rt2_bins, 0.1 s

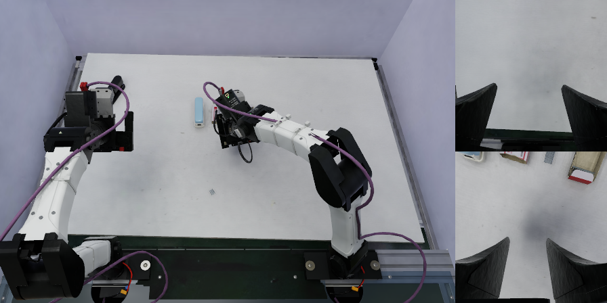R 368 -19 66, 52 16 -84, 26 -97 -3, 54. L 294 315 175, 64 1 -77, 1 -100 0, 94. Camera -175 12 948, 49 -1 -87, 0 -100 1

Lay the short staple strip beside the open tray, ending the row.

0 117 133 128 128 128 133 107 128 128 128 128 128 128 1
